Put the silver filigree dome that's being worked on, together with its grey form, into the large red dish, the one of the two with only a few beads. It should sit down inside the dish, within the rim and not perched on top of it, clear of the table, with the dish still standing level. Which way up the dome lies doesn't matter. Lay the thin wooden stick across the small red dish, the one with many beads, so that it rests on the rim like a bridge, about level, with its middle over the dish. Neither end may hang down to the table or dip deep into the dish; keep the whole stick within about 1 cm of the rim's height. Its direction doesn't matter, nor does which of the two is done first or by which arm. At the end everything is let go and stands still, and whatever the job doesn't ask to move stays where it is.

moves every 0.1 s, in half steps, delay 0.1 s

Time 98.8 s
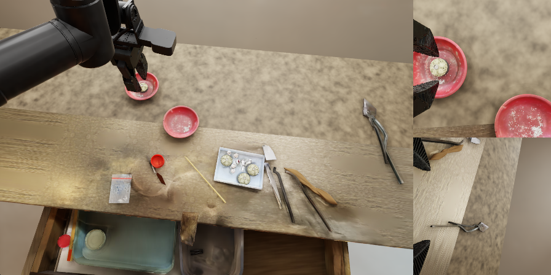C568 R621623263476559577596503528095e598633169 L453655354500600499477499403038e417569280

L560446423502528500500
L573484402502526500500
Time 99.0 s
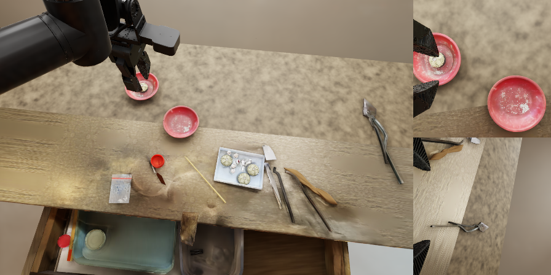C568 R621623263476559577596503528095e598633169 L457647348500600499469499405038e413565277

L580506388500528500500
L580506388500530500500
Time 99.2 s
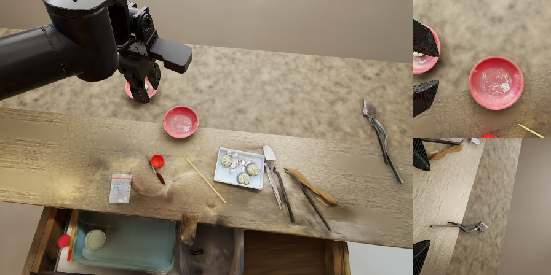C568 R621623263476559577596503528095e598633169 L465647338500600500461500408038e411563276

L580506388500530500500
L578506390500528500500
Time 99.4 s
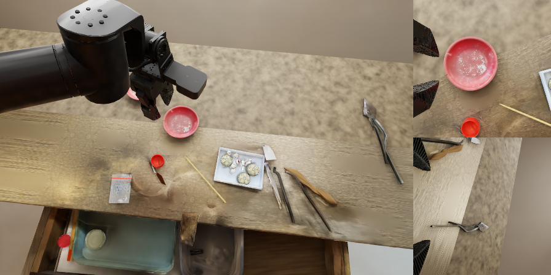C568 R621623263476559577596503528095e598633169 L473648326500600500452500413038e410563275

L578508390500528500500
L580508388500530500500
